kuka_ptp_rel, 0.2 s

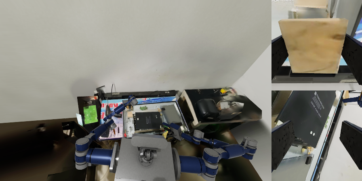R joints -42 19 3 -133 9 22 -37, 344 -220 157, 57 64 -52, 34 39 85, 60. L joints -137 -104 138 -59 -12 96 121, 576 167 100, 24 10 -97, -21 98 5, 66. Camera -90 54 1206, 64 4 -77, 7 -100 1

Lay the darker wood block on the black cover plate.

R: GRIP(59.9)
L: PTP_REL {A1 0.35, A2 -1.03, A3 1.39, A4 -0.52, A5 0.60, A6 0.44, A7 0.38}
L: GRIP(24.7)
